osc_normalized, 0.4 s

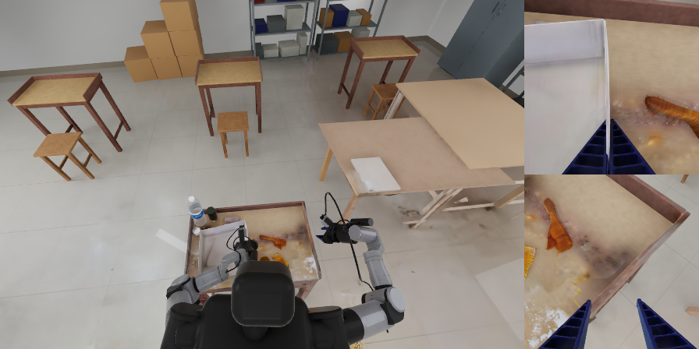R 467 -321 144, 41 52 -75, 79 -61 0, 51. L 445 71 78, 71 1 -70, 13 -99 11, 4. Camera -55 -30 1303, 62 2 -78, 1 -100 -1

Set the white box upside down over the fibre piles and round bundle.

[0.000, 0.000, 0.000, 0.000, 0.000, 0.000, 0.00, 0.004, -0.114, 0.543, -0.447, -0.048, -0.003, 1.00]
